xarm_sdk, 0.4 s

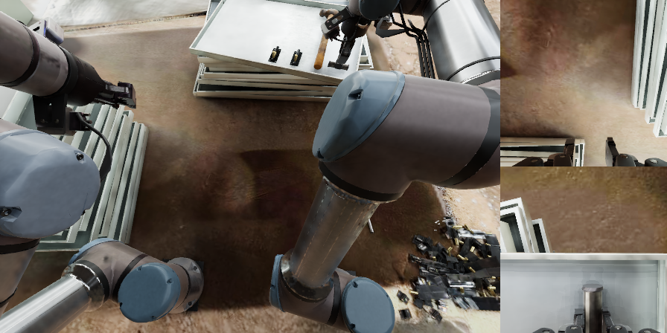R 718 -254 229, 0 0 -100, -96 27 0, 18. L 375 306 401, 45 3 -89, -2 100 3, 31. Camera 75 0 750, 41 5 -91, 6 -100 -3
right.set_servo_cartesian([718.1, -253.9, 228.7, -179.8, 0.1, -105.5])
right.set_gripper_position(175)
left.set_servo_cartesian([374.7, 306.1, 401.2, 178.2, 27.0, -179.7])
left.set_gripper_position(304)

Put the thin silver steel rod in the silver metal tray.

right.set_servo_cartesian([717.7, -252.9, 228.7, -179.8, 0.2, -105.4])
right.set_gripper_position(370)
left.set_servo_cartesian([374.5, 306.2, 401.3, 178.3, 27.0, -179.7])
left.set_gripper_position(307)
